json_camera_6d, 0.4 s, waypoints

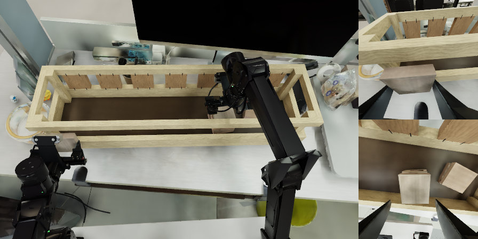R 159 -30 844, -6 37 93, 98 -13 12, 87. L -358 78 791, -2 -59 80, 100 1 3, 77. Camera 892, 3 -46 -89
{"right": {"position": [0.159, -0.030, 0.844], "rotation": [-0.167, -0.920, 0.355, 0.984, -0.133, 0.119], "gripper": 0.087}, "left": {"position": [-0.358, 0.078, 0.791], "rotation": [0.025, -0.805, -0.592, 0.999, 0.007, 0.031], "gripper": 0.077}}

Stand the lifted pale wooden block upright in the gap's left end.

{"right": {"position": [0.159, -0.030, 0.843], "rotation": [-0.168, -0.920, 0.354, 0.984, -0.133, 0.120], "gripper": 0.087}, "left": {"position": [-0.360, 0.070, 0.795], "rotation": [0.015, -0.804, -0.594, 0.999, -0.005, 0.032], "gripper": 0.036}}
